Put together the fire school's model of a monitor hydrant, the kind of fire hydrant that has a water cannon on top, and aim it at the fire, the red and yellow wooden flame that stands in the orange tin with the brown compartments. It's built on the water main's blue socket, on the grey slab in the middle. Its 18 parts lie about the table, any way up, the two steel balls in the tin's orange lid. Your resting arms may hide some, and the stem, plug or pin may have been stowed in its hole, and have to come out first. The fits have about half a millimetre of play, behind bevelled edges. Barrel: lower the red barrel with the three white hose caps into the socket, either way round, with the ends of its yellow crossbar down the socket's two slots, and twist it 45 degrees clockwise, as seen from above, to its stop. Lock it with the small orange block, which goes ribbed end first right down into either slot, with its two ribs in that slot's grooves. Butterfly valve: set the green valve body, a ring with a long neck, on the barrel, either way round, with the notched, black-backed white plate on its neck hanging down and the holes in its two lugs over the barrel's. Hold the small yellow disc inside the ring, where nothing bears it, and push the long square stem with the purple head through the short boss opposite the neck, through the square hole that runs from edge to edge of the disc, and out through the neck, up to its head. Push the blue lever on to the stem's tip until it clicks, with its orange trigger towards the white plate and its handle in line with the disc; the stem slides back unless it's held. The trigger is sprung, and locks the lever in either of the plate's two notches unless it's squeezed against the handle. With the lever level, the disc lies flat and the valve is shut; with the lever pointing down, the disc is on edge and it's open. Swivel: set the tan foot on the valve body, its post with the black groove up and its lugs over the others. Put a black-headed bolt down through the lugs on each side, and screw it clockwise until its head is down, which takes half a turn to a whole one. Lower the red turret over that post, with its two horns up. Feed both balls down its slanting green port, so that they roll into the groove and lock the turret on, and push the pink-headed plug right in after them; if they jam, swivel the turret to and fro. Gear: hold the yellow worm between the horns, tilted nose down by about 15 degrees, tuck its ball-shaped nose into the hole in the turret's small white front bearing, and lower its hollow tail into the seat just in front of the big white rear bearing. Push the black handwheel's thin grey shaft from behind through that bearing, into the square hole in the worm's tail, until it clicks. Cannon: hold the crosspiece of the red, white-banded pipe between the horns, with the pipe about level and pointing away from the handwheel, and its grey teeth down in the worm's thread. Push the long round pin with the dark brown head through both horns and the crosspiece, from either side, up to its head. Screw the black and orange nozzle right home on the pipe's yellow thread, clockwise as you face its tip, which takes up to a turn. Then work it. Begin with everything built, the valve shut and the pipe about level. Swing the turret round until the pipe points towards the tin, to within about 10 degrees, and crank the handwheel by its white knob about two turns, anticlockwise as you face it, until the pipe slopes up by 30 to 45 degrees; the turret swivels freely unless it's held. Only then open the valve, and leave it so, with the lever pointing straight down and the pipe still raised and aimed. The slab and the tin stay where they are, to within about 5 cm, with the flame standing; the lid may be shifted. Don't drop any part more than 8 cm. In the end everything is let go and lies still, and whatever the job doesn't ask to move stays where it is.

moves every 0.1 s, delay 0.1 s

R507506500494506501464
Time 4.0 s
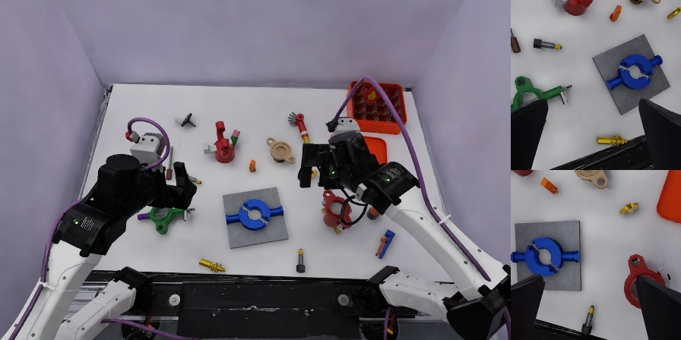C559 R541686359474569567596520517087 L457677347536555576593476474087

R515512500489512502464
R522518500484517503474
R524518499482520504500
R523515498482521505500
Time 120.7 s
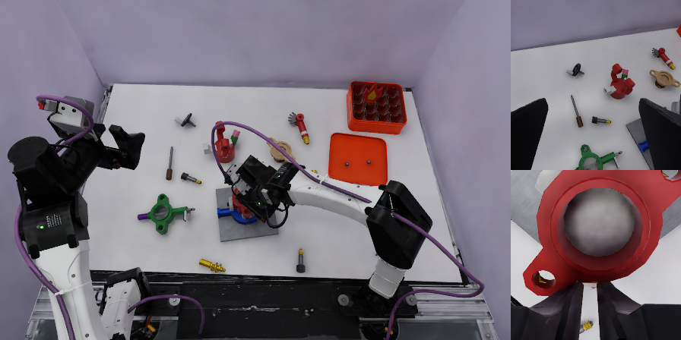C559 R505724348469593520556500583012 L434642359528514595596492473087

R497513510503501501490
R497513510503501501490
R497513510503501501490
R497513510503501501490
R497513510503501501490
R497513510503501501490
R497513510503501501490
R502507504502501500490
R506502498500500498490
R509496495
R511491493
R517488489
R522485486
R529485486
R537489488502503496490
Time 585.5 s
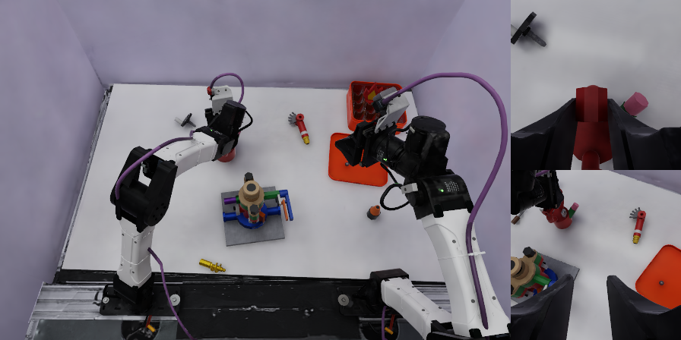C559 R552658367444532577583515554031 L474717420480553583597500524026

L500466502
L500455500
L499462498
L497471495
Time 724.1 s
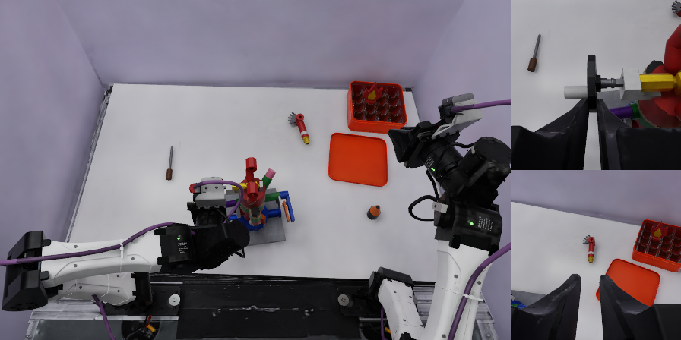C559 R575642361467512594594508532017 L477689346494523597600498506007

hold
L502500501
L504500501
L507499501
L509499501
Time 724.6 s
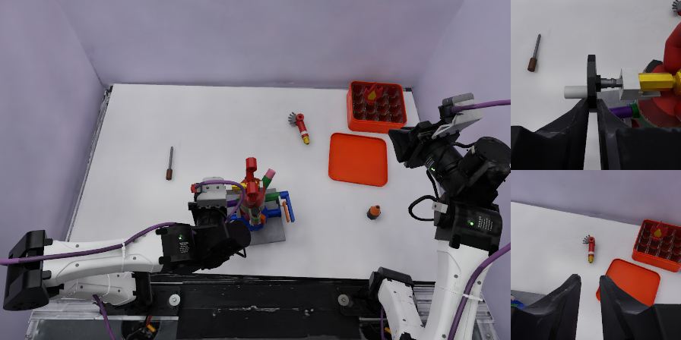C559 R575642361467512594594508532017 L477689346494523597600499506007

L509499501
L509499501
L506499501
L504499500
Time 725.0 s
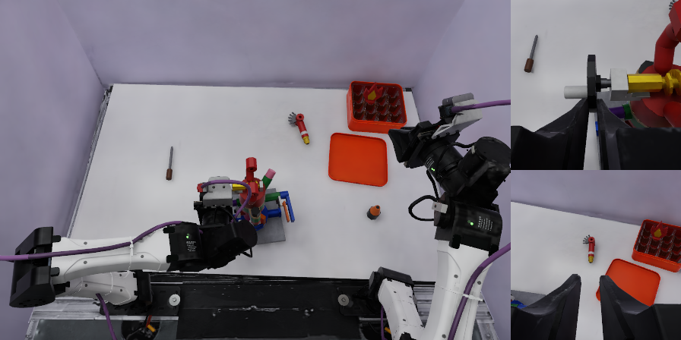C559 R575642361467512594594508532017 L480689347494523597600499507007

hold
hold
hold
L503500500
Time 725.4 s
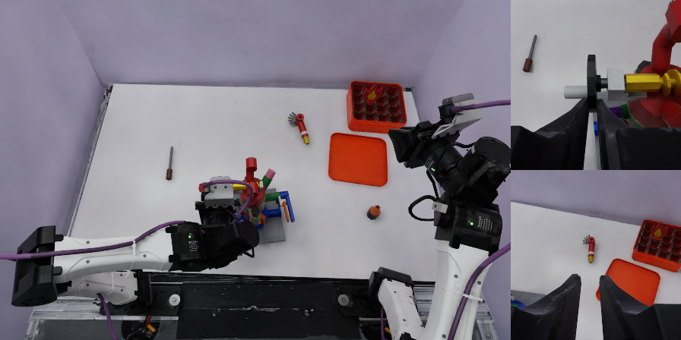C559 R575642361467512594594508532017 L481689347494523597600499507007

L506500501500501499495
L508500500500501498495
L509500500499502497495
L511500499499503496495
L512500499498503495495
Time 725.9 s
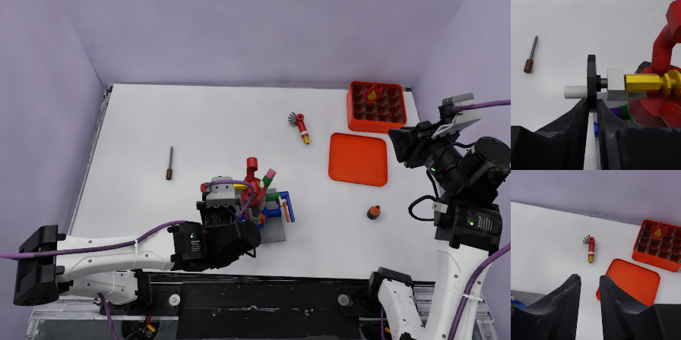C559 R575642361467512594594508532017 L481689347493522597600500507007

L513501499498503494495
L515501499498504494495
L515501498498504494495
L516501498497504493495
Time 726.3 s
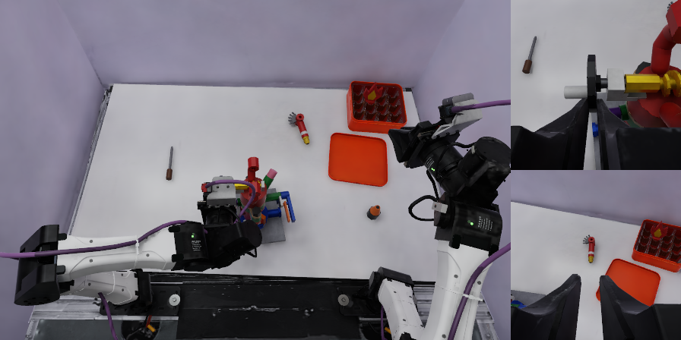C559 R575642361467512594594507532017 L482689347493522597600500507007

L516502498497504493495
L517502498497504493494
L515502498497505493495
L515502498497505493495
L515502497497505493495
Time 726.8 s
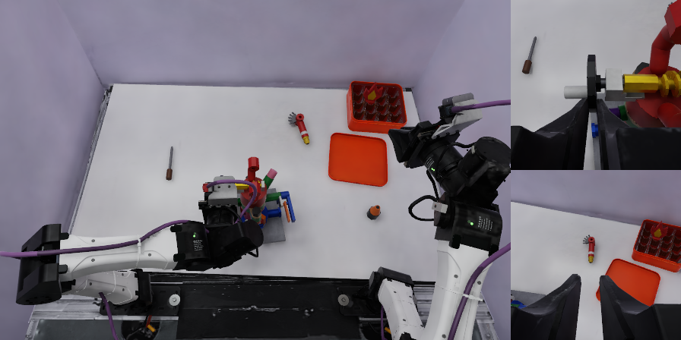C559 R575642361467512594594507532017 L482689347493522597600500507007

L515502497497505492495
L511501498498503495495
L504501499499501499495
L500500500500500501495
L497500501500500502495
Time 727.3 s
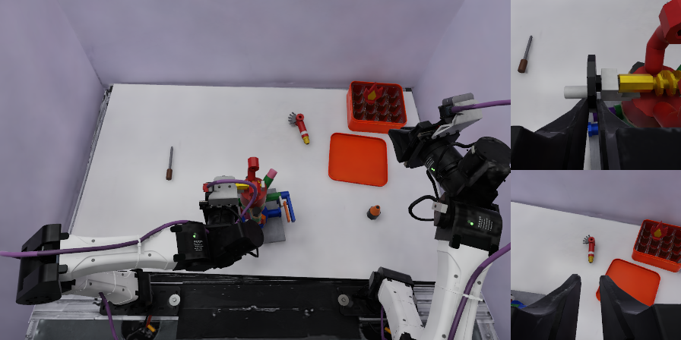C559 R575642361467512594594507532017 L483689347494522597600498506007

L495501501500499503495
L494501501500499504495
L492501501501498505495
L492501501501498505495
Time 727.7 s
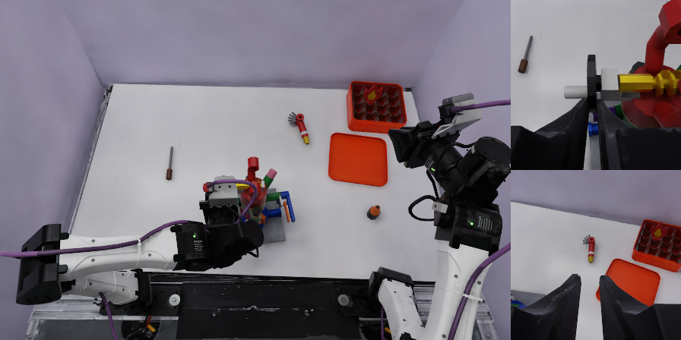C559 R575642361467512594594507532017 L483689347494522597600498506007

L492501501501498505495
L492501501501498505495
L492501501501498505495
L493501501501498504495
L493501501501498504495
L493501501501498504495
L494500501501499503495
L496500501
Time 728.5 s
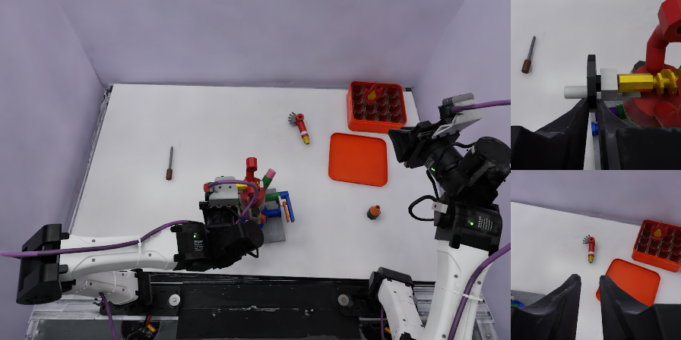C559 R575642361467512594594507532017 L482689347493522597600500507007

L496500501
L497500501
L497500501
L497500501
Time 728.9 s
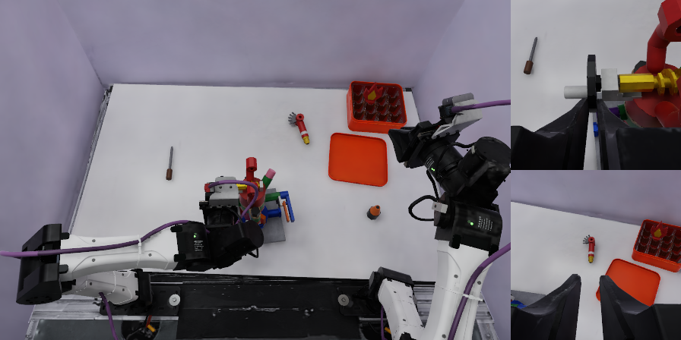C559 R575642361467512594594507532017 L482689347493522597600502507007

L497500501
L498500500
hold
hold
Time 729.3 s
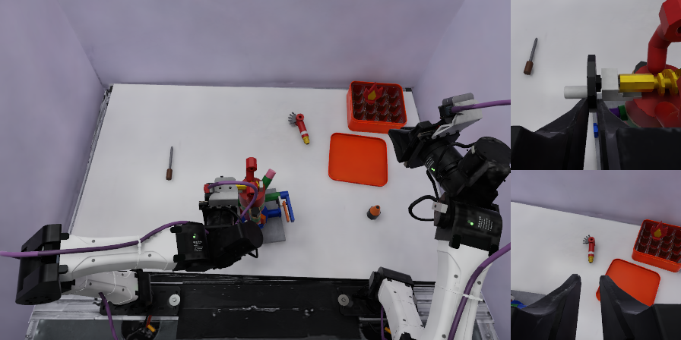C559 R575642361467512594594507532017 L482689347493521597600502507007

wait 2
L502500500499501498495
L505500500499503496495
L506500500499503496495
L506500500499503496495
L506500501498502497495
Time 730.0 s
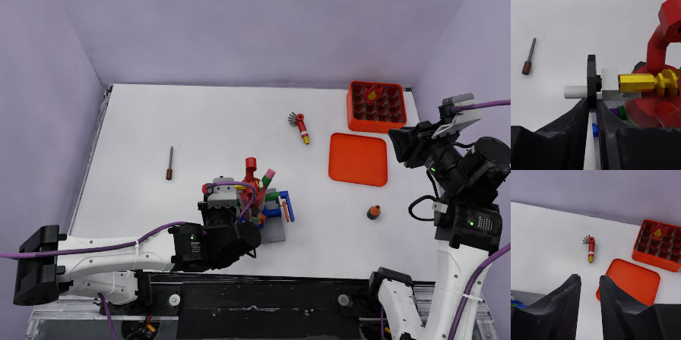C559 R575642361467512594594507532017 L482689347494521598600500506007

L506500501498502497495
L506500501498502497495
L506500501498502497495
L506500500498502497495
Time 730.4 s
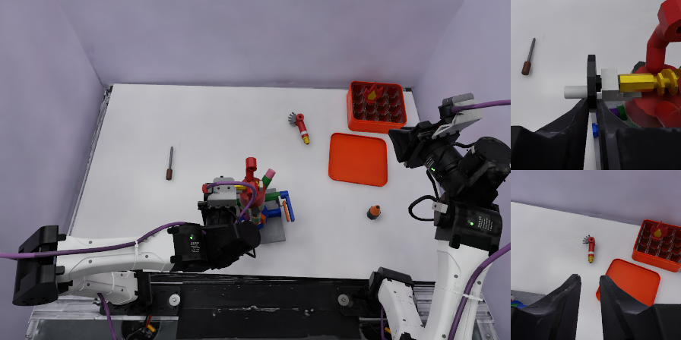C559 R575642361467512594594507532017 L482689347495521598600500506007

L506500500499501498495
L505499500
L505499500
L505499500
L505499500
L504500500
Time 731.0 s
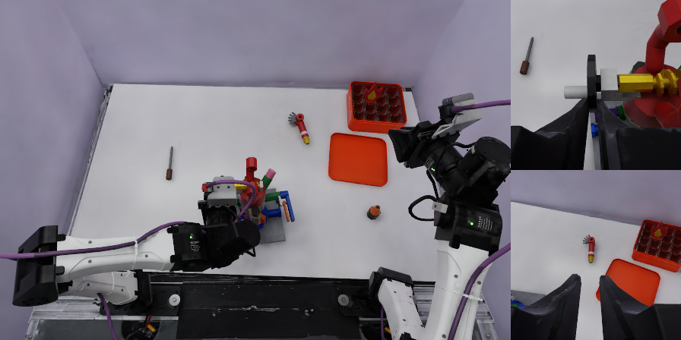C559 R575642361467512594594507532017 L482689347495522597600499505007

L504500500
L502501500
L502501499
hold
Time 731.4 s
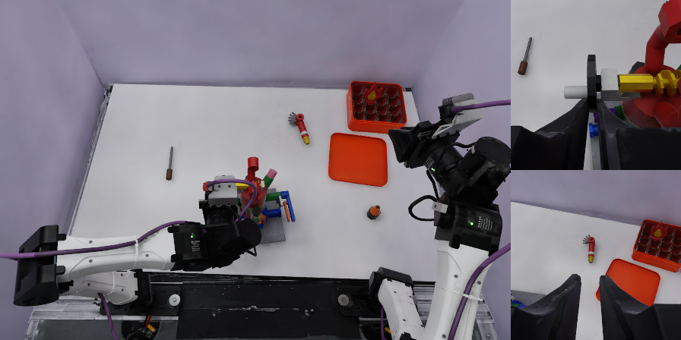C559 R575642361467512594594507532017 L483689347495522597600499505007

hold
R496510507500501500522 L500501500500500499514
R493520514500501500522 L500501500500500499512
R490532522500501500516 L500497494500500500510
